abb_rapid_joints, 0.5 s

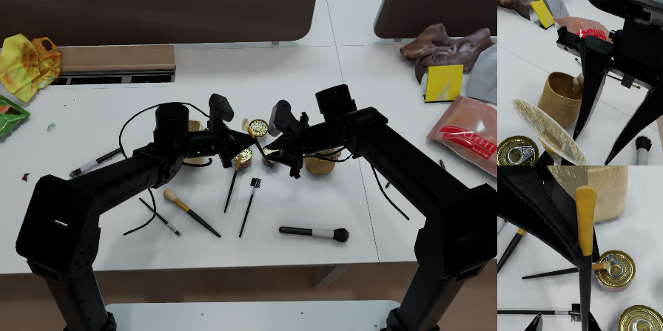R joints 18 108 84 -37 -45 -40, 381 -45 143, 7 80 -59, 95 -23 -20, 26. L joints -21 111 66 24 54 -4, 404 -3 159, 21 -96 -21, -88 -28 40, 7. Camera -10 7 849, 45 0 -89, -1 -100 0
T_ROB_R: MoveAbsJ [18.2,107.7,84.3,-36.6,-45.5,-40.3], vmax, fine, tool0;
T_ROB_R: g_MoveTo 26.4;
T_ROB_L: MoveAbsJ [-21.1,111.0,65.6,23.7,53.8,-3.9], vmax, fine, tool0;
T_ROB_L: g_MoveTo 6.9;

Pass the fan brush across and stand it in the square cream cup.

T_ROB_R: MoveAbsJ [10.7,101.3,79.9,-46.4,-40.2,-43.2], vmax, fine, tool0;
T_ROB_R: g_MoveTo 32.2;
T_ROB_L: MoveAbsJ [-19.8,96.2,67.8,2.1,36.9,-0.9], vmax, fine, tool0;
T_ROB_L: g_MoveTo 0.0;
